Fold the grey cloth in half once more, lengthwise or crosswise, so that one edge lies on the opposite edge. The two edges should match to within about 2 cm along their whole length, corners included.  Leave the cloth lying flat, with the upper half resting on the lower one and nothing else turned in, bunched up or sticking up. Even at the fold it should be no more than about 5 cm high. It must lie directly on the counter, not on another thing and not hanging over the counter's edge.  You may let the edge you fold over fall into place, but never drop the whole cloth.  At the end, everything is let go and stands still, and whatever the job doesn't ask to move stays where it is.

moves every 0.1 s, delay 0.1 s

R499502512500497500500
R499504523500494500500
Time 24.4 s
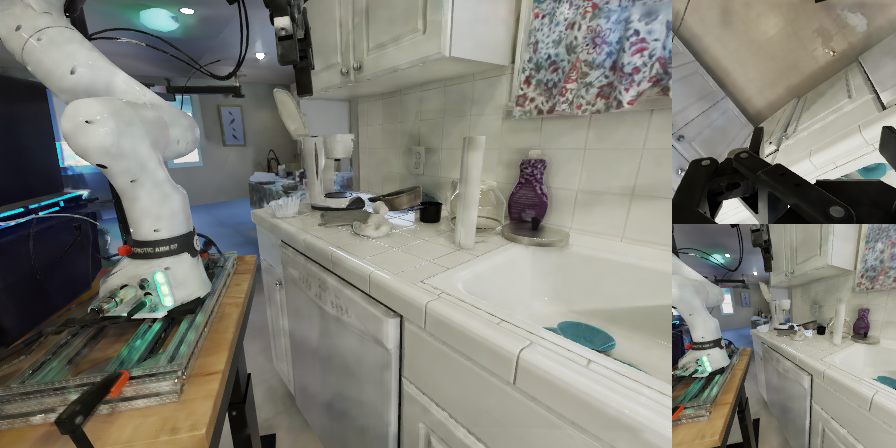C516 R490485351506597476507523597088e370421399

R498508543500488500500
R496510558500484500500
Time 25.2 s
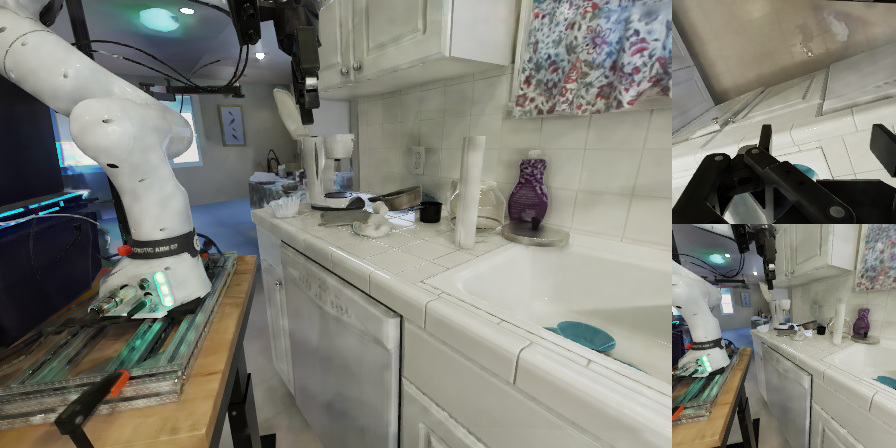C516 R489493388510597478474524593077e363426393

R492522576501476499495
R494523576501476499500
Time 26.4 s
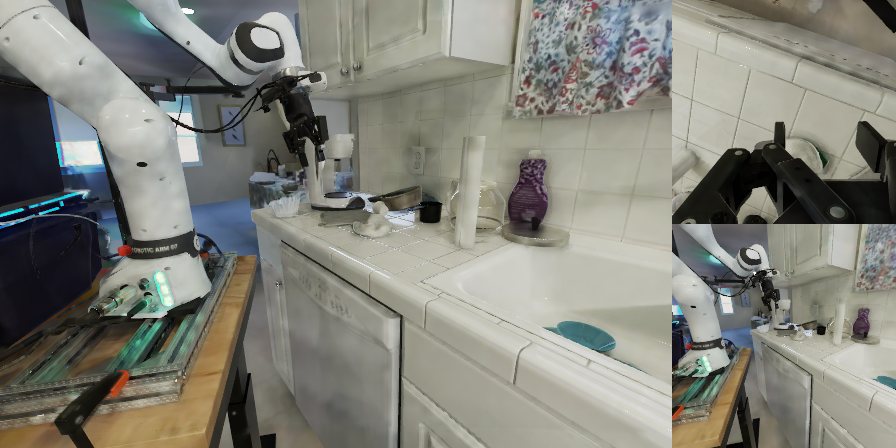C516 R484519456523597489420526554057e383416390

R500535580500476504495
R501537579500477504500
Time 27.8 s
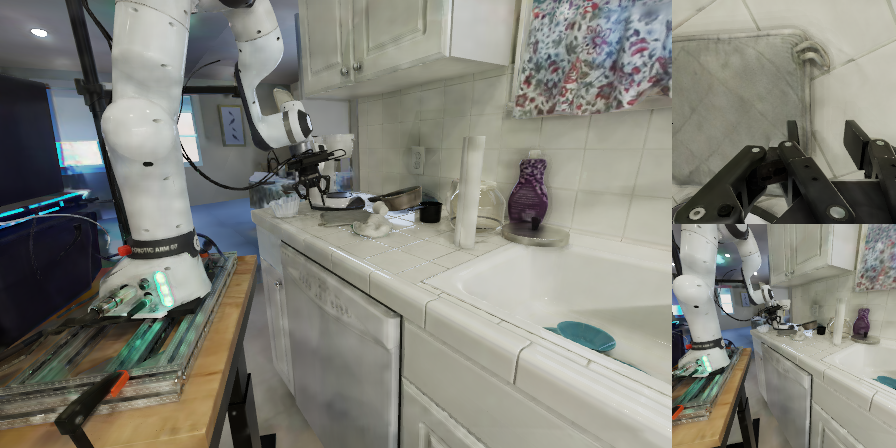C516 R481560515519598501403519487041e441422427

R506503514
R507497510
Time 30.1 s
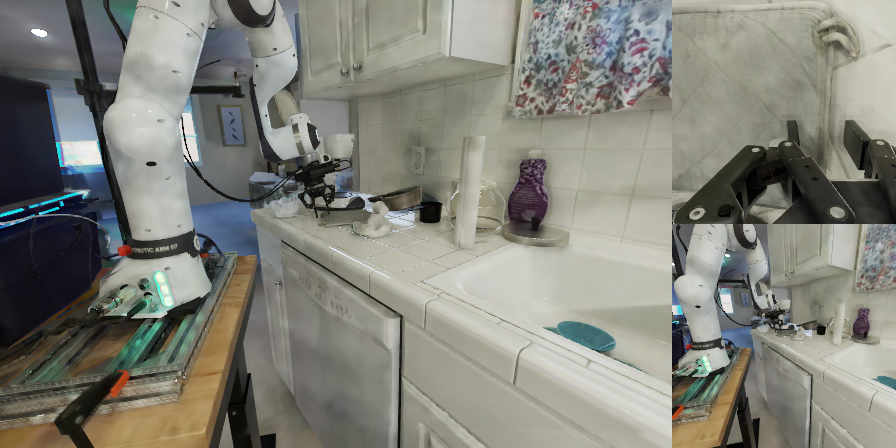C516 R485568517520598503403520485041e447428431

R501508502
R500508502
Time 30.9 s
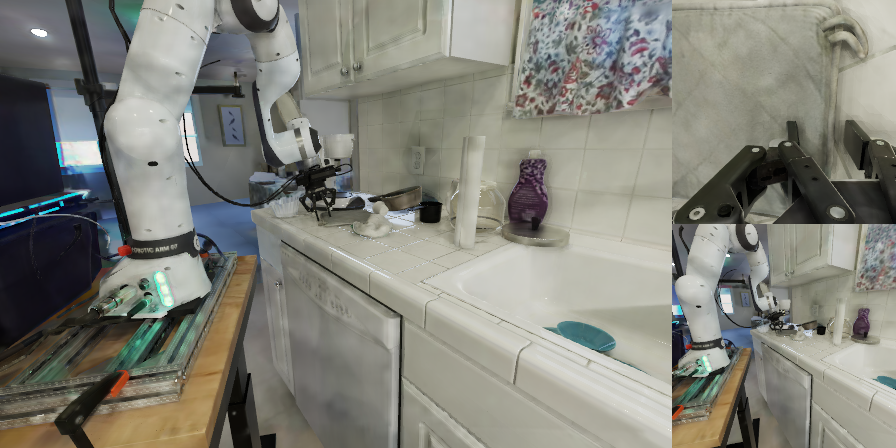C516 R486570518521598503403522485041e448429433

R500500500
hold
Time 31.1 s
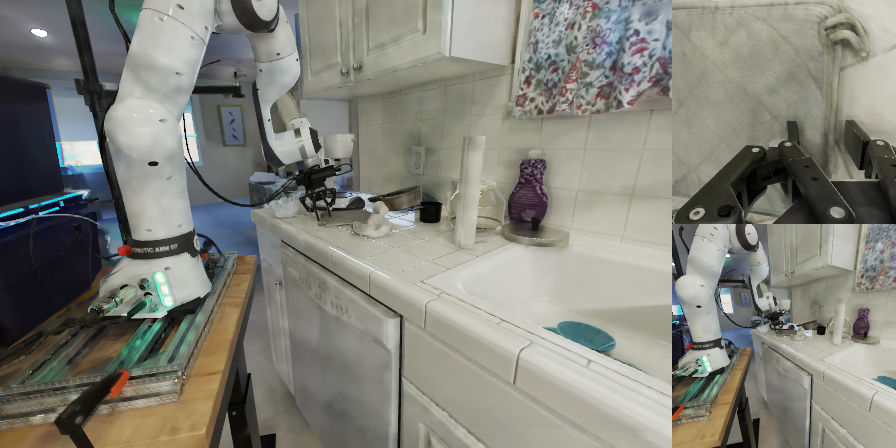C516 R486570518521598503403522485041e448429433

hold
R500500500500500500460
R500500500500500500460
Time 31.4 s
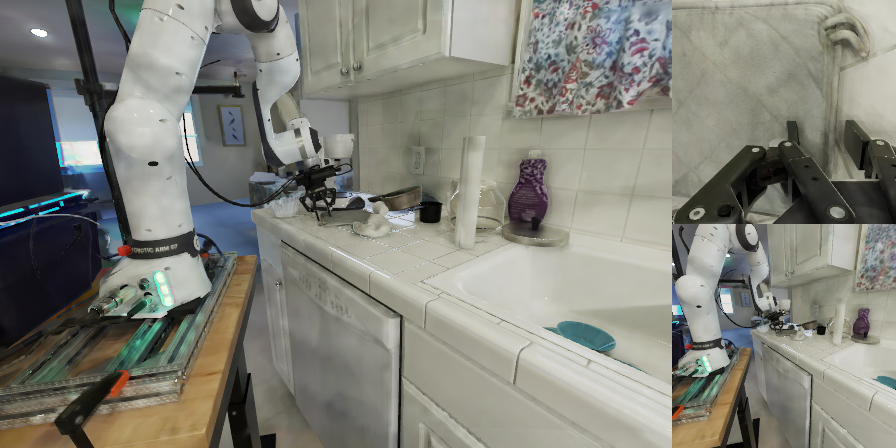C516 R486570518521598503403522485038e448429433

R500500500500500500462
R499501499500500500472
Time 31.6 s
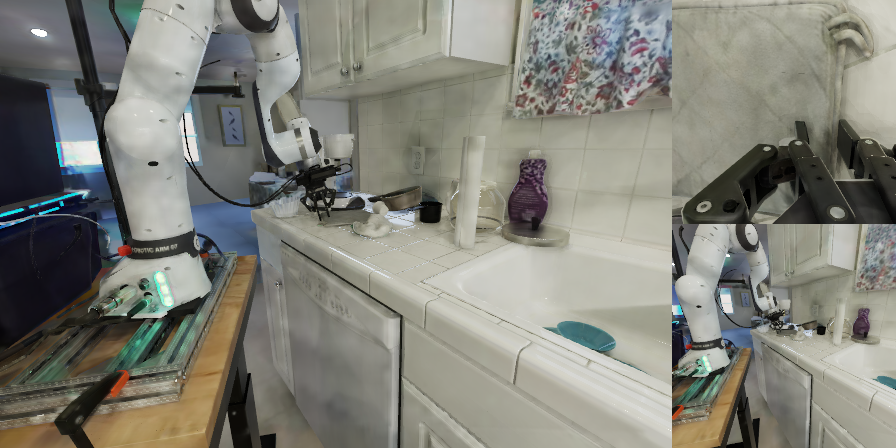C516 R486570518522598503404522485020e448429433

R499501498500500500481
R499501498500500500490
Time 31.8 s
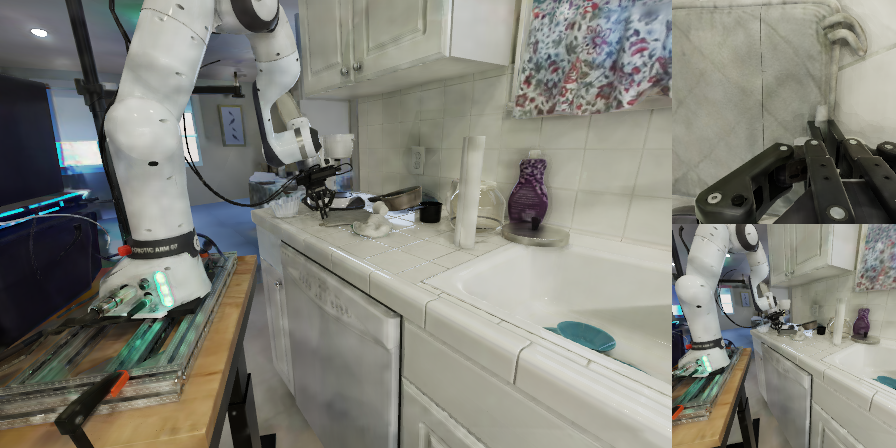C516 R486570518522598503404522485009e448429433

R499501498500500500491
R499501498500500500491
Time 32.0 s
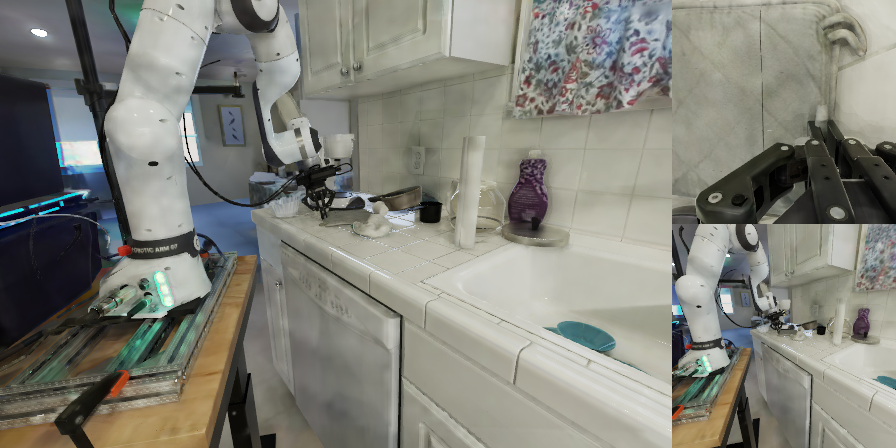C516 R486570518522598503404522485009e448429433

R499501498500500500491
R499501498
R499501498
R499501498
R499501498
R499501498
R499501498
R499500498
R499500498
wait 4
R497491498
R494481498
R492471498499499499491
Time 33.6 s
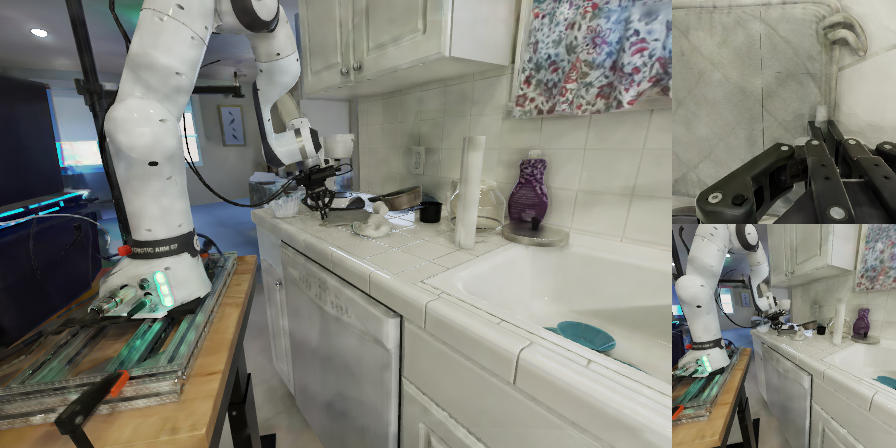C516 R486570518522598504404522485009e448429433

R491461498
R493454498499500497491
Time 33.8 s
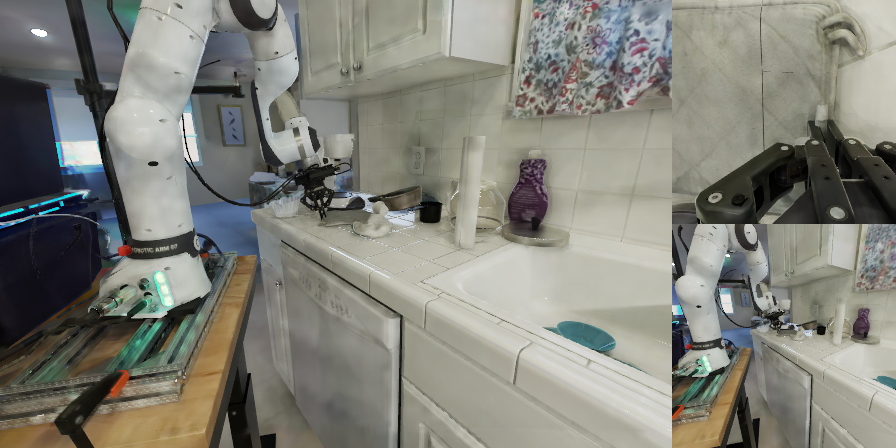C516 R484568518522598504404522486009e446427432

R496451496499499496491
R497451495499499496491
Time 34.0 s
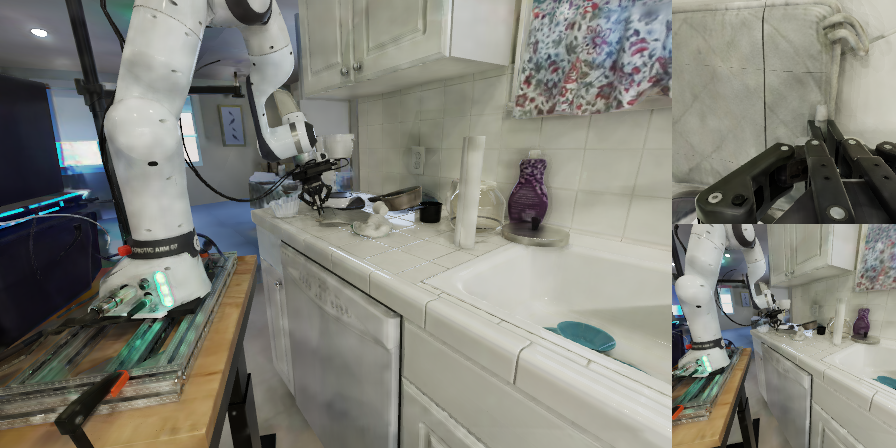C516 R483563519523597504404524486009e443425430

R497452494499499496491
R499452494498499497491
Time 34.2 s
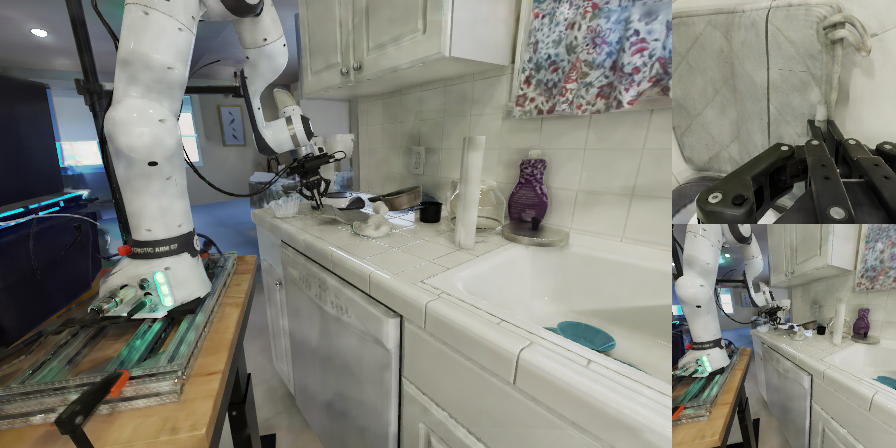C516 R482557519525597505404526486009e440422428

R500452495
R501452496
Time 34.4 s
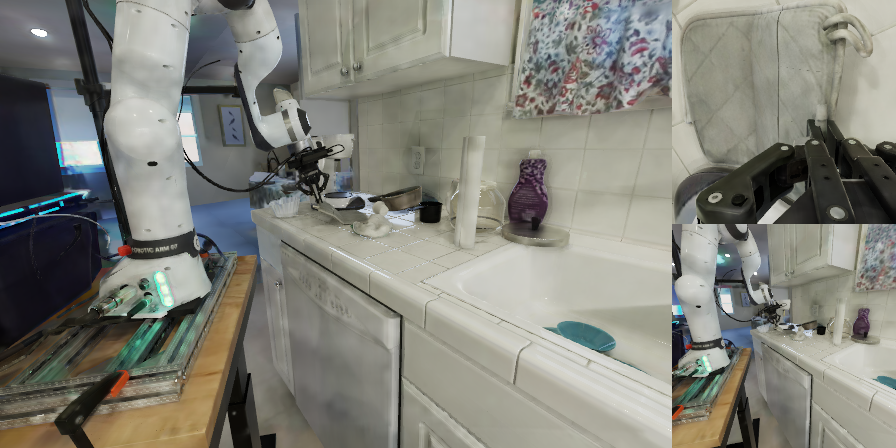C516 R482551518527596504405527487009e436420425

R502453496
R511460498498498503491
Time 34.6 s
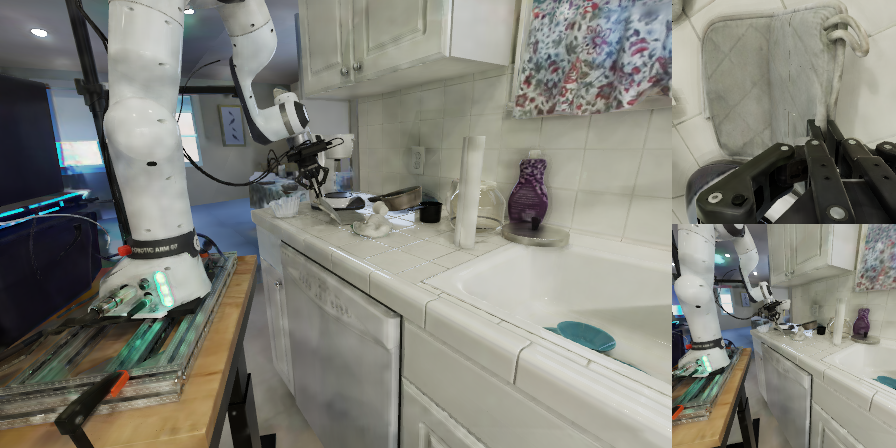C516 R483547518527596504405527487009e434419424

R519467500498498506491
R526478502497498510491
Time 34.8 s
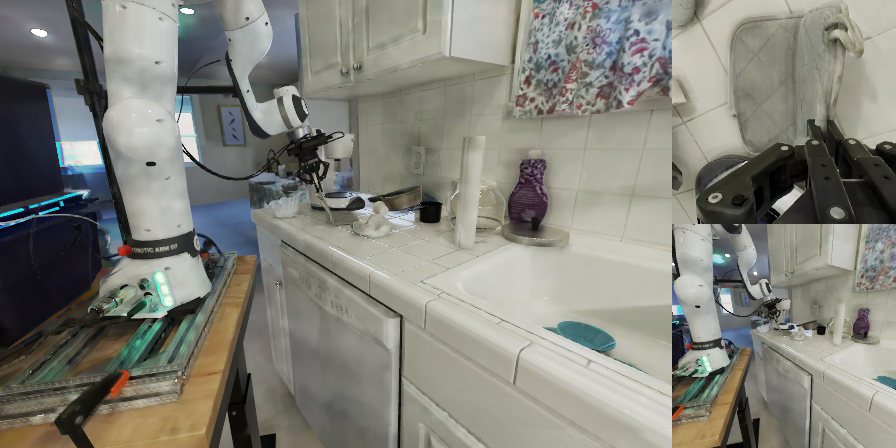C516 R484543517526597504404526487009e432418422

R530486507497498514491
R530497511497498518491
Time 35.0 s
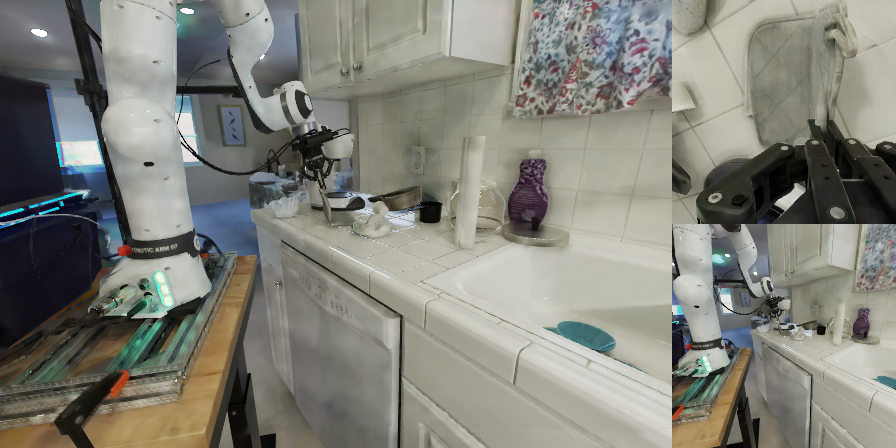C516 R489541516522598502403522487009e433418422

R528506516497497522491
R527512519498497525491
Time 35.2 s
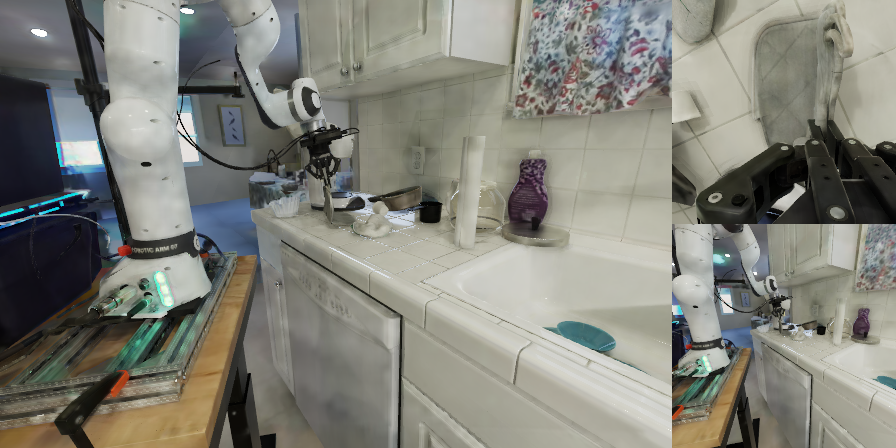C516 R493542515514599500402514487009e437420422

R526514521498497527491
R525514523499497528491
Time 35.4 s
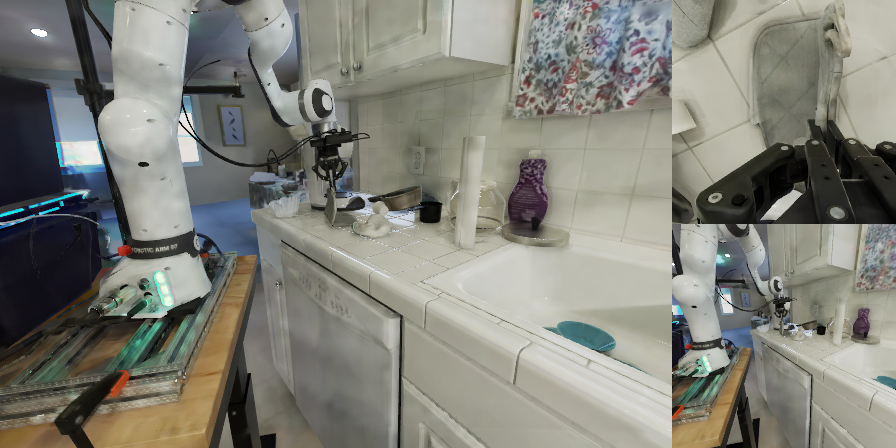C516 R497545515504600497401503487009e444423424

R524512524499497529491
R523511525500497530491
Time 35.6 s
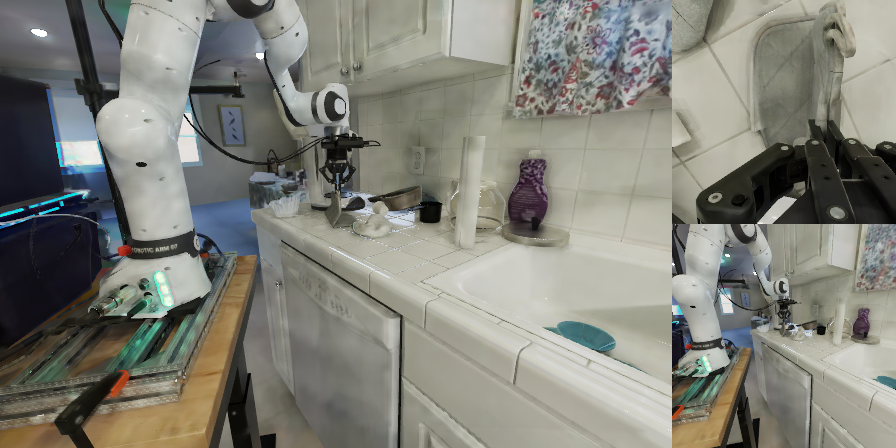C516 R501548515492600494401492487009e451428427

R523511525500498530491
R523511525501498528491
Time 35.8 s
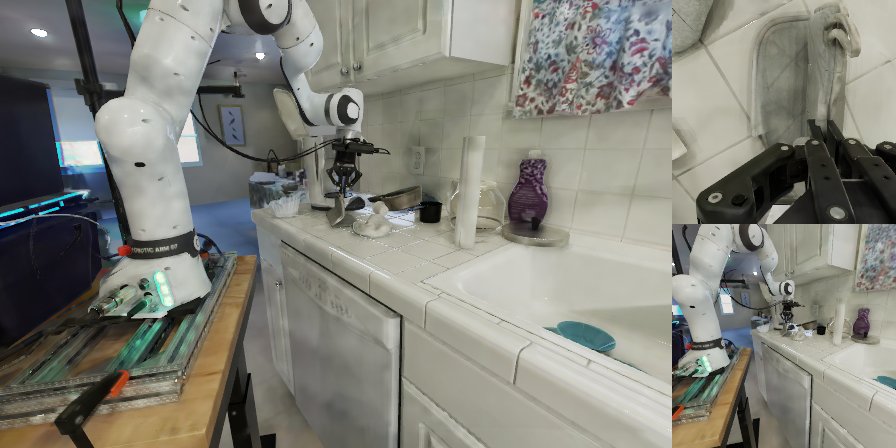C516 R504551516480598491403479488009e459435429

R521510525502498525491
R518507523503498522491
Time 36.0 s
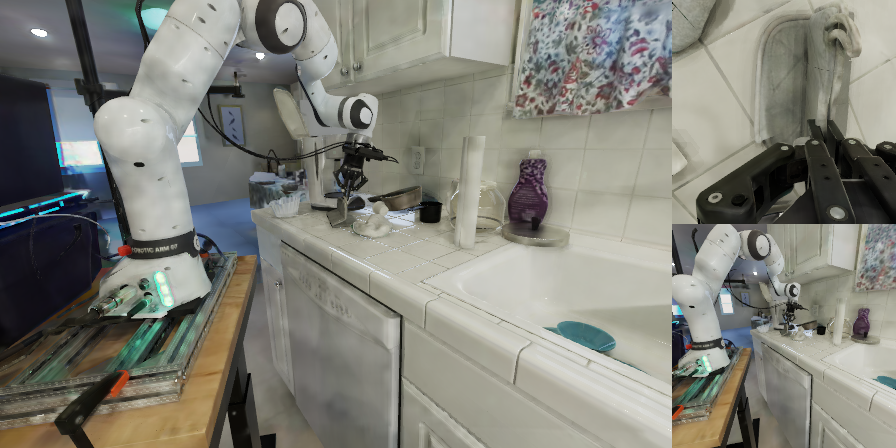C516 R507554516470595490406469489009e465443432

R513501521504498517491
R510499520505498514491
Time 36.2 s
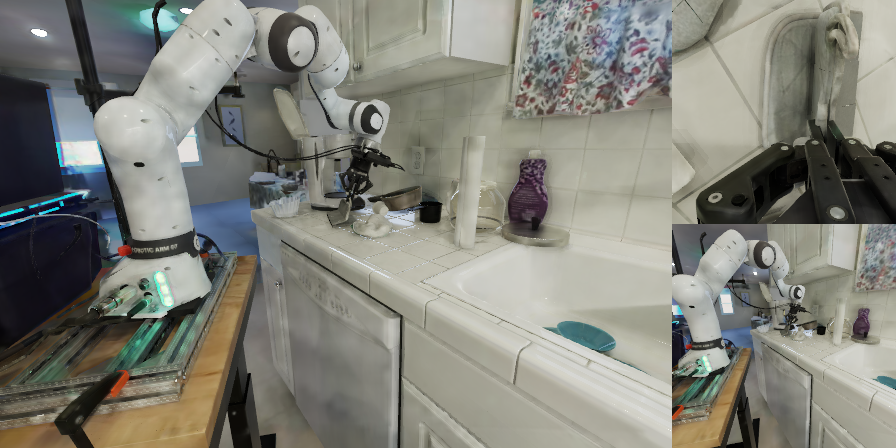C516 R510556517463592489408462490009e469449434

R506499520505498513491
R504499519504498512491
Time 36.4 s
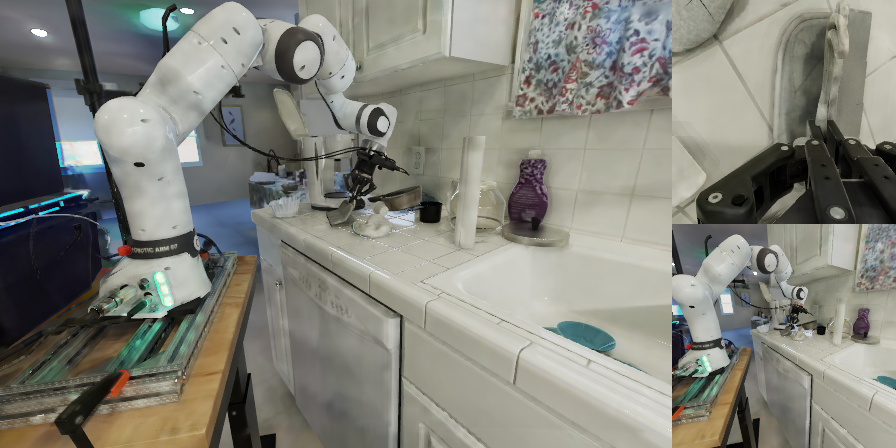C516 R511558518459591489410458490009e471454435

R504498518504498512491
R505498517505498512491
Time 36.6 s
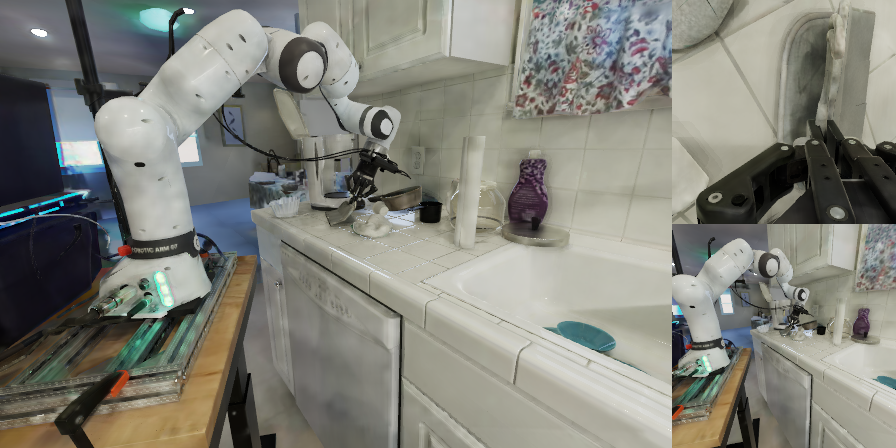C516 R511558518456589488411455491009e473457437

R506499516505498511491
R506499515505499510491
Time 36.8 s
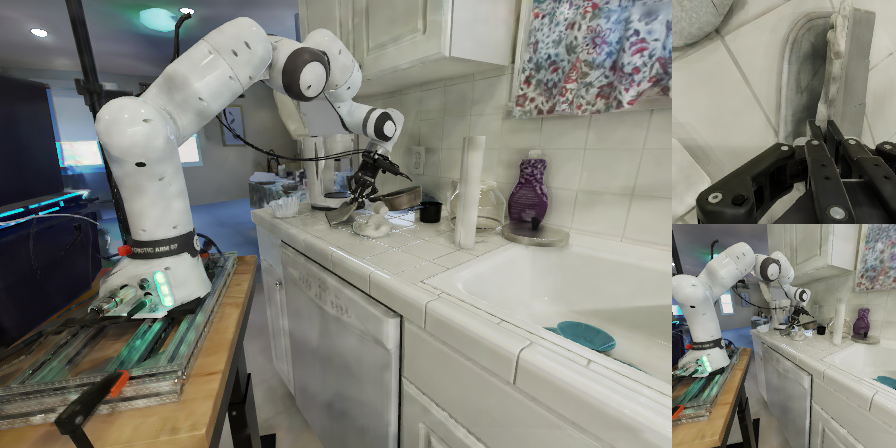C516 R512559518452587487413451491009e474461438

R505497515506499507491
R504496515506498506491
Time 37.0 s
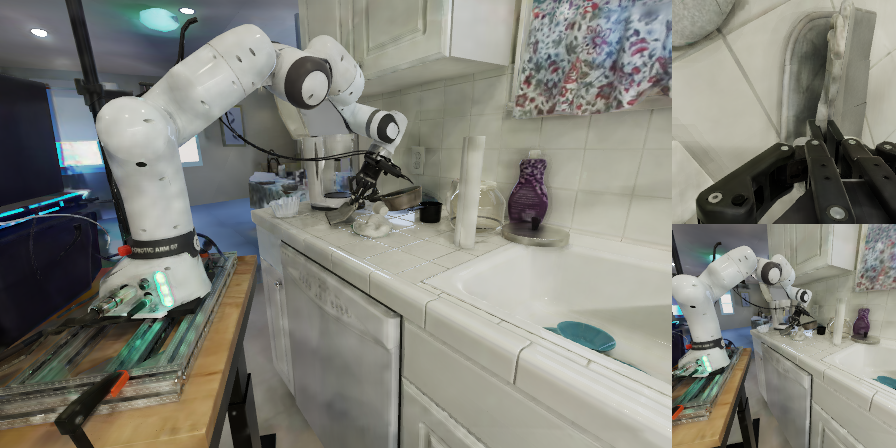C516 R512560519450586487414449491009e475464439

R503495514506498504491
R502494513506498504491
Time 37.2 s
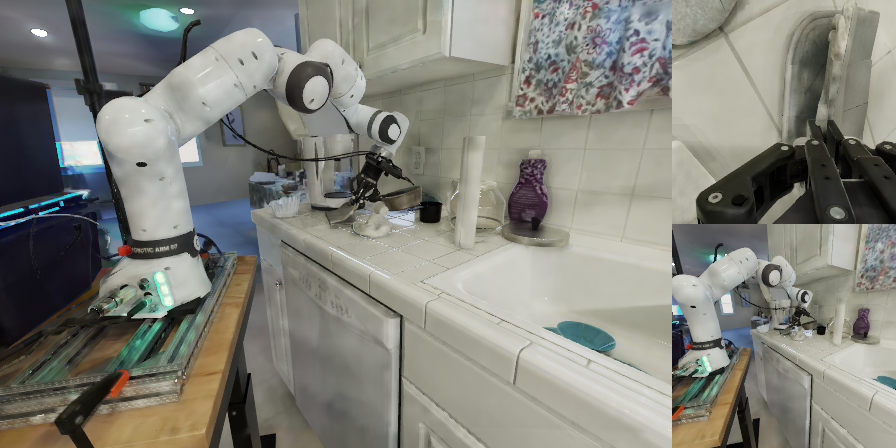C516 R512560519450585487415448491009e475465439

R502494512506498504491
R503495510505499503491
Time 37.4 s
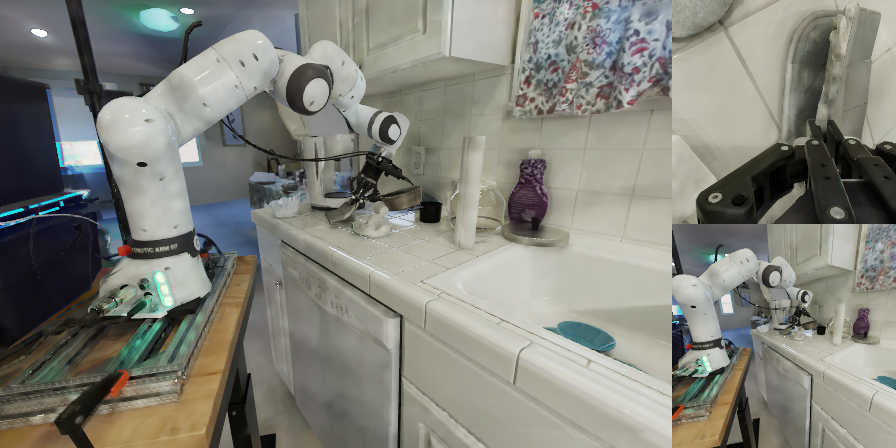C516 R512560521448585489416447489009e475467440

R504495507504500502491
R504495504
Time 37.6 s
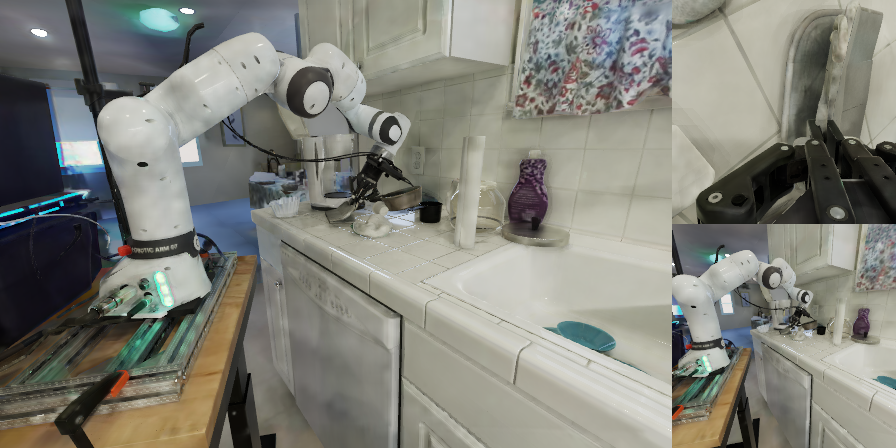C516 R512560522447584490417446488009e475468441

R503495501
R501496499
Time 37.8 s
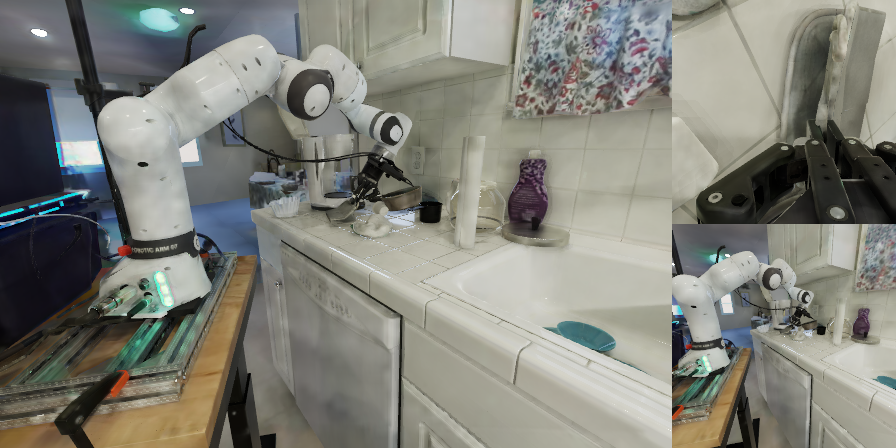C516 R513559523447584492417446487009e475468441

R500497498
R499497498
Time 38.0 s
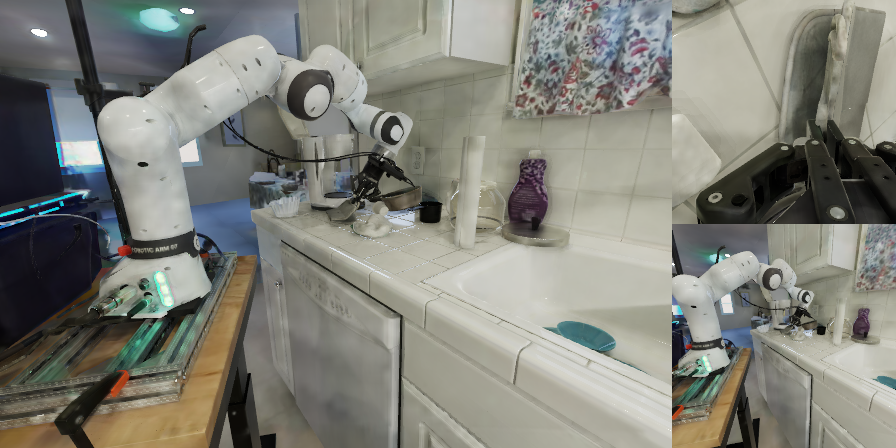C516 R513559523447584492417446487009e475469441

R499498498
R499498498
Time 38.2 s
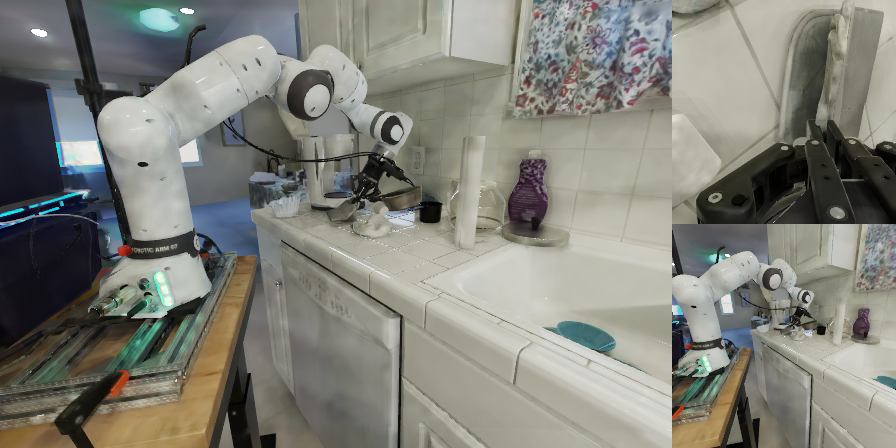C516 R513559523447584492417446487009e475469441

R499498498
R499498498
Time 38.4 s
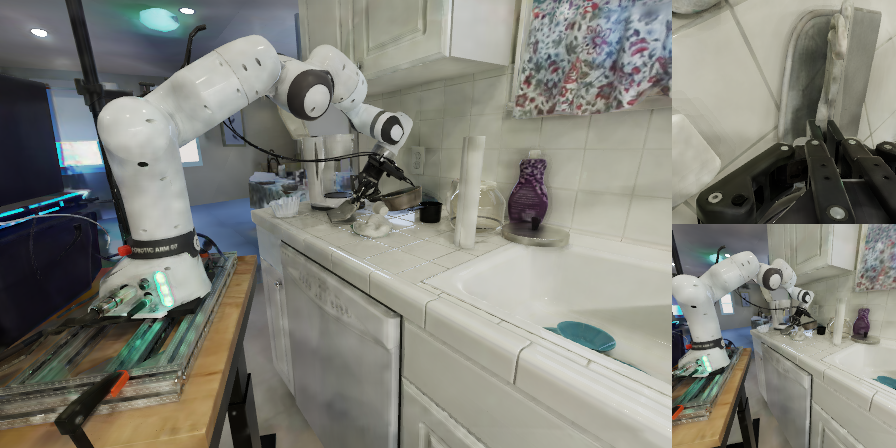C516 R513559523447584492417446487009e475469441

R499498498
R499498498
R499498498
R499498498
R499498498
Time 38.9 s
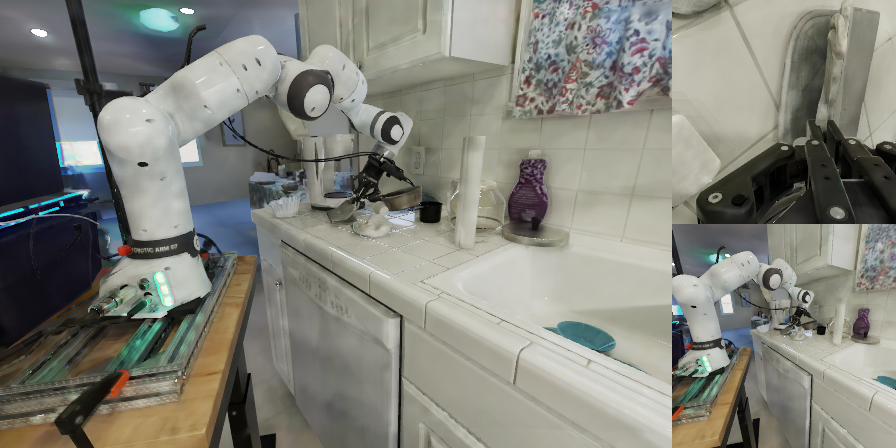C516 R513559523447584492417446487009e475468441

R499498498
R499499498
